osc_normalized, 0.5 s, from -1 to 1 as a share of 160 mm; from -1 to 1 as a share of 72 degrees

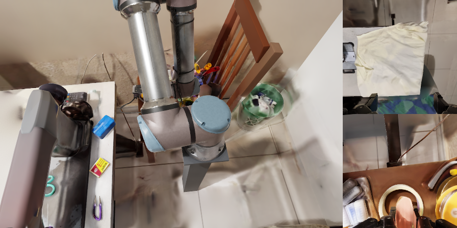R 184 -596 -235, 3 0 -100, -11 -99 0, 28. L 376 337 413, 46 1 -89, 2 100 3, 87. Camera 142 14 765, -4 -49 -87, -99 10 -1

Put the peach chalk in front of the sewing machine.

[0.200, 0.066, 0.523, 0.001, 0.000, 0.080, 1.00, 0.000, 0.000, 0.000, 0.000, 0.000, 0.000, -0.99]
